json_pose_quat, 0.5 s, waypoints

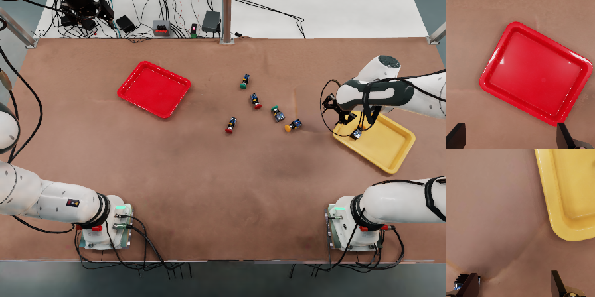R 403 -465 119, -5 8 -100, -78 -62 -1, 72. L 605 465 430, 11 -4 -99, 1 -100 4, 88. Camera -76 14 1034, 34 1 -94, 1 -100 -1
{"right": {"position": [0.403, -0.465, 0.119], "rotation": [0.025, -0.900, 0.433, 0.041], "gripper": 0.072}, "left": {"position": [0.605, 0.465, 0.430], "rotation": [0.021, 0.998, 0.008, 0.056], "gripper": 0.088}}

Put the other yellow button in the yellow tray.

{"right": {"position": [0.413, -0.314, 0.103], "rotation": [-0.001, -0.853, 0.521, 0.000]}}
